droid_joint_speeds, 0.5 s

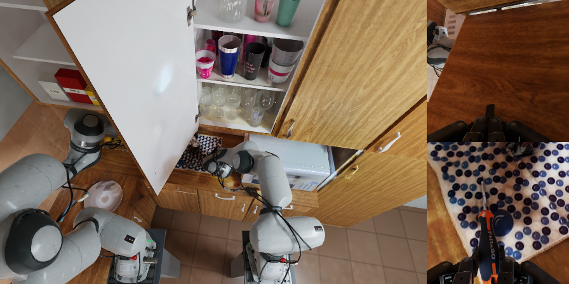R joints 7 90 19 -81 26 185 -78, 575 -57 48, 21 31 -93, 82 -57 -1, 29. L joints -21 -34 31 -151 -50 112 22, 381 171 736, 10 -88 -47, 7 -47 88, 0. Camera -150 -37 1557, 53 -1 -85, 2 -100 2

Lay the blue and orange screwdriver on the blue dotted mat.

[0.00, 0.12, 0.00, 0.14, -0.03, -0.02, -0.01, 1.00, 0.00, 0.00, 0.00, 0.00, 0.00, 0.00, 0.00, 1.00]
